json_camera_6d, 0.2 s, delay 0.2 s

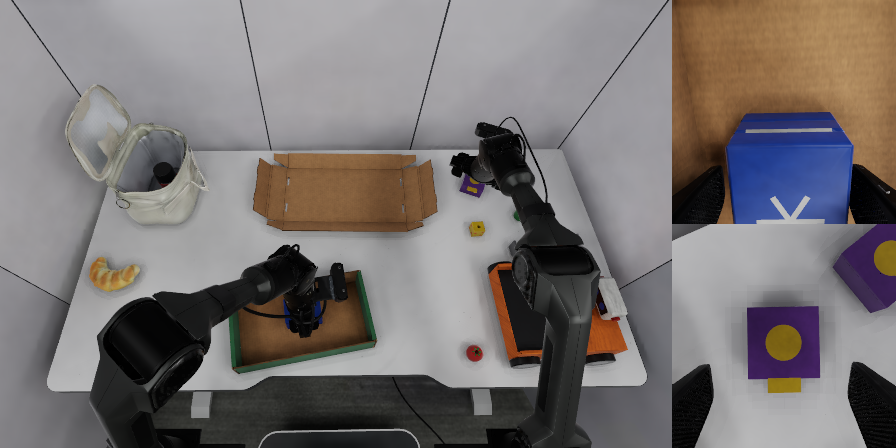R 334 -112 960, 16 10 98, 92 34 -18, 75. L -66 179 846, 2 48 87, 16 86 -48, 69. Camera 856, 0 -49 -87
{"right": {"position": [0.334, -0.112, 0.960], "rotation": [0.354, -0.934, 0.037, 0.922, 0.342, -0.184], "gripper": 0.075}, "left": {"position": [-0.066, 0.179, 0.846], "rotation": [0.987, -0.150, 0.064, 0.162, 0.862, -0.481], "gripper": 0.069}}

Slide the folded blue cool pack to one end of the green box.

{"right": {"position": [0.334, -0.110, 0.961], "rotation": [0.357, -0.933, 0.038, 0.920, 0.344, -0.186], "gripper": 0.075}, "left": {"position": [-0.069, 0.187, 0.854], "rotation": [0.986, -0.148, 0.073, 0.164, 0.857, -0.488], "gripper": 0.070}}
